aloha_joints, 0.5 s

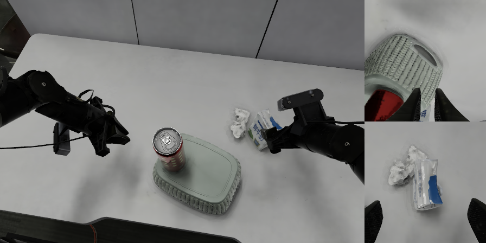R joints 9 87 -50 25 24 -44, 364 -212 154, 55 28 -79, 51 -86 5, 84. L joints -11 86 -52 -39 51 -106, 278 144 146, 12 -52 -84, 88 44 -15, 13. Camera 34 -39 710, 48 9 -87, 18 -98 0
[-0.197, 1.505, -0.911, -0.681, 0.898, -1.849, 0.13, 0.158, 1.512, -0.866, 0.443, 0.422, -0.774, 0.84]

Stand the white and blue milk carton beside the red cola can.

[-0.197, 1.505, -0.911, -0.681, 0.898, -1.849, 0.12, 0.098, 1.586, -0.943, 0.479, 0.532, -0.832, 0.84]
